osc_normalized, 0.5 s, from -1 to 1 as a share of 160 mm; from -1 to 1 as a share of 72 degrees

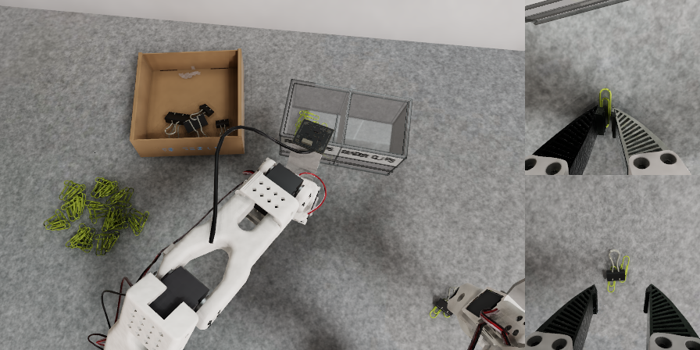R 115 -236 73, 19 -15 -97, -57 -82 2, 36. L 230 -39 13, 12 -9 -99, -31 -95 4, 6. Camera 113 -19 497, 31 6 -95, 10 -99 -3

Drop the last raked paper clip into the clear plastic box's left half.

[0.000, 0.000, 0.000, 0.000, 0.000, 0.000, 0.34, -0.012, 0.008, 0.145, 0.018, 0.029, -0.002, 0.98]
